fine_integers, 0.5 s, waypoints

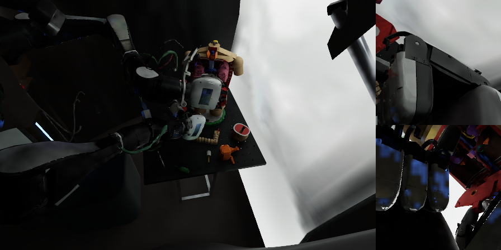R 445 -49 125, 30 91 28, -80 8 59, 51, tips 50 118 76, 54 43 81, 28 80 14, 41 79 -2, 54 79 -14. L 519 -79 207, 22 44 -87, 89 -46 -1, 14, tips 39 -93 72, 38 -52 74, 23 -73 15, 37 -72 0, 52 -72 -12. Camera 352 -564 630, 14 64 -76, 97 -23 -2
44464,-4949,12534,-4311,14183,16149,5122,4999,11755,7591,5379,4265,8103,2765,7996,1428,4068,7890,-183,5406,7882,-1413,51945,-7908,20719,-23914,-14526,-6260,1412,3913,-9345,7207,3842,-5244,7368,2329,-7268,1498,3744,-7235,43,5247,-7217,-1212

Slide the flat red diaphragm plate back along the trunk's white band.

44470,-4926,12490,-4302,14195,16138,5715,5011,11691,7583,5381,4325,8091,2768,7997,1430,4068,7890,-183,5406,7882,-1413,53324,-5322,20812,-23889,-14580,-6338,0,3913,-9361,7211,3842,-5236,7371,2329,-7268,1498,3744,-7235,42,5252,-7217,-1206
